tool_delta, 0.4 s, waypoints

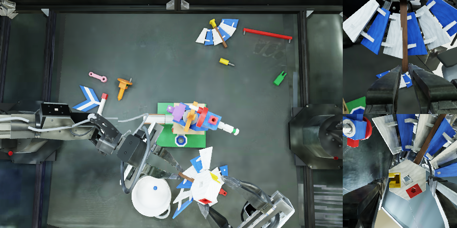R 70 391 -107, -74 7 67, -62 30 -72, 56. L 5 491 -90, 86 18 -48, -46 -17 -87, 8. Camera 694, -2 100 9, 100 2 0

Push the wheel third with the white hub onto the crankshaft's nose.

R501502498499500500501 L500500500500500500492
